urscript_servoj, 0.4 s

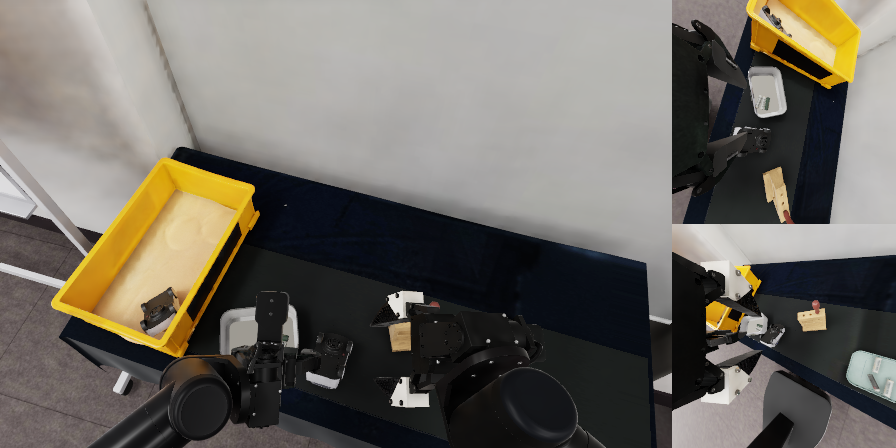R joints -40 -30 65 -110 -159 -44 -67, 443 32 242, 11 39 -91, -92 -30 -24, 83. L joints 1 28 -28 -103 74 38 64, 421 207 162, 47 15 -87, 26 -97 -3, 82. Camera 179 20 1058, 51 17 -84, 31 -95 0
servoj([-0.7054, -0.5281, 1.1355, -1.9181, -2.7688, -0.7678, -1.1720]) # right
rq_move(0) # right
servoj([0.0144, 0.4807, -0.4837, -1.7991, 1.2877, 0.6547, 1.1106]) # left
rq_move(1) # left

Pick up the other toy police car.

servoj([-0.0468, 0.4246, -0.7327, -1.5849, 1.0444, 0.4849, 0.8466]) # left
rq_move(0) # left
